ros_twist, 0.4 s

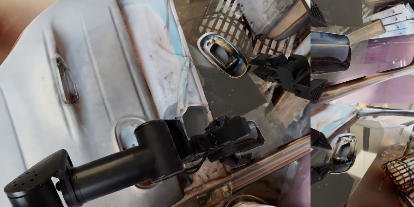R 479 -368 182, 63 26 -73, -63 -38 -68, 26. L 296 -295 85, 12 -76 -64, -99 -17 1, 96. Camera 156 -4 889, 35 -7 -94, -19 -98 0

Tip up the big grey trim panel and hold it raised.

right_twist: {linear: {x: 0.000, y: 0.000, z: 0.000}, angular: {x: 0.00, y: 0.00, z: 0.00}}
right_gripper: {position: 0.026}
left_twist: {linear: {x: 0.000, y: 0.029, z: 0.100}, angular: {x: 0.05, y: -0.02, z: -0.07}}
left_gripper: {position: 0.096}
